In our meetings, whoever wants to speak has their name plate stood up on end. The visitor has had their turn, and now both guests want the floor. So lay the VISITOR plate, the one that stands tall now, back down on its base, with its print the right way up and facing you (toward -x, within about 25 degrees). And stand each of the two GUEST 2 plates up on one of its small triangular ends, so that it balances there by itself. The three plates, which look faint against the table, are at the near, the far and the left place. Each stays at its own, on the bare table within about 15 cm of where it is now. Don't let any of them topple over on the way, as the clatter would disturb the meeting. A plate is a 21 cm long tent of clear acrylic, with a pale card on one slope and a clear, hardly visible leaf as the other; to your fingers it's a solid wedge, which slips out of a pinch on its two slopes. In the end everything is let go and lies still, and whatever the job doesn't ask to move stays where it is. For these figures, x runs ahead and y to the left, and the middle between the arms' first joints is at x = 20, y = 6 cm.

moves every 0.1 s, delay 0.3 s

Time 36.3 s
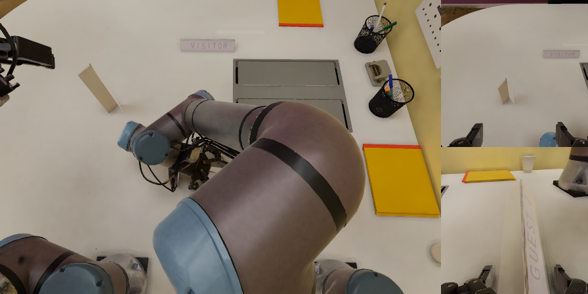C567 R502687306580556478473500404077 L416585331500587549600502496088

R500498500499500499494
R501498500499500497494
R501498500499500497460
R501498500499500498460
R500499500500500499462
R500499500500500499464
R500499500500500500474
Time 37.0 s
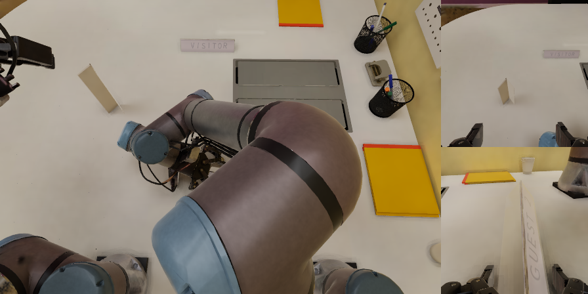C567 R502687306580555478473500404072 L416585331500587549600502496088

R500499500500500500479
R500499500500500500479
R500499500500500500479
hold
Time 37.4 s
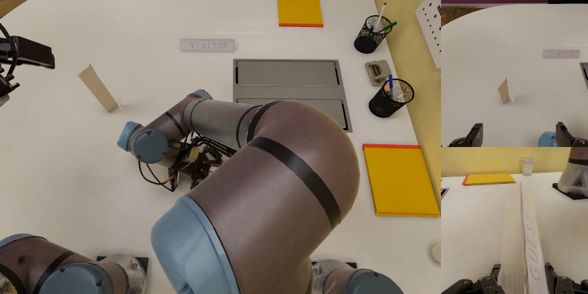C567 R502687306581554478473500404056 L416585331500587549600502496088

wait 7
R500489500
R500478500
R500458500
R500441501501500501490
R500426500504500512490
R501415500506500522490
R501420500509500534490
R501429500511500543490
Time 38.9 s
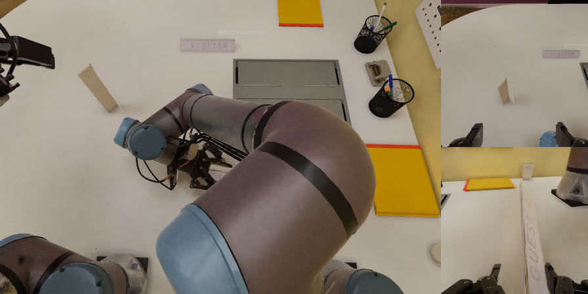C567 R502679306581554477473500404056 L416585331500587549600502496088

R501442500513500548490
R500453500514499550490
R500462500515499550490
R499468500515499549490
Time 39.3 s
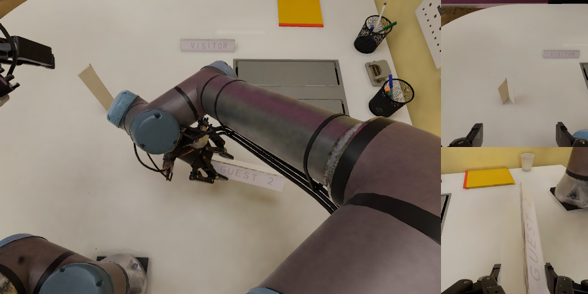C567 R502661306565573481472499404056 L416585331500587549600502496088

R499474501514499547490
R499478501513499546490
R499482501513499543490
R499485501512499541490
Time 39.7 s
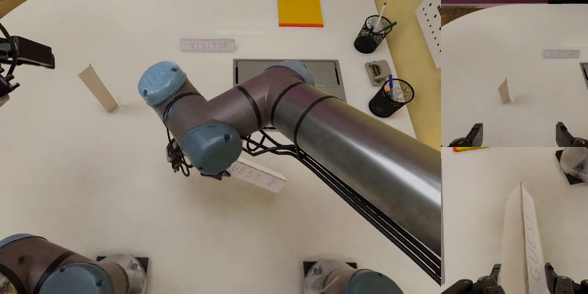C567 R502652306530595491472499404056 L416585331500587549600502496088

R499488501512500539490
R499490501511500537490
R499492501511500535490
R499493501510500533490
